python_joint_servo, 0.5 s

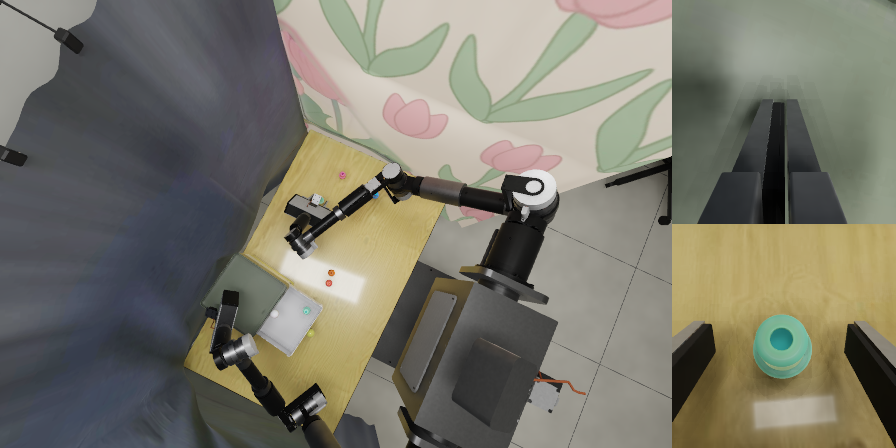R joints 147 -93 7 58 41 -111 -29, 515 -251 37, 0 -58 -82, -100 0 -1, 51. L joints -123 -94 123 -102 -14 106 -52, 609 194 229, 37 -21 -91, 15 -95 28, 0. Camera 353 -54 1359, 5 -11 -99, -90 -43 0
right.servo_j([2.569, -1.623, 0.114, 1.018, 0.716, -1.935, -0.502])
right.gripper.move(0.051)
left.servo_j([-2.146, -1.634, 2.150, -1.784, -0.238, 1.850, -0.906])
left.gripper.move(0.000)

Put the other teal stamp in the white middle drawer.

right.servo_j([2.564, -1.622, 0.114, 1.015, 0.712, -1.934, -0.506])
right.gripper.move(0.000)
